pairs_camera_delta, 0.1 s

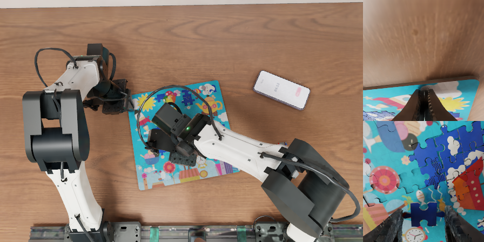R -3 81 858, -15 24 96, 15 -95 26, 41. L -160 -42 938, 38 34 86, 7 -94 34, 0. Camera 890, -2 -33 -95

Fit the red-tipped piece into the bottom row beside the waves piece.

R: position x=-19 y=+9 z=+9 rotation rx=-0.9 ry=-3.4 rz=-9.1 grip=-3 | L: position x=-5 y=+10 z=+10 rotation rx=-1.7 ry=-1.9 rz=+0.8
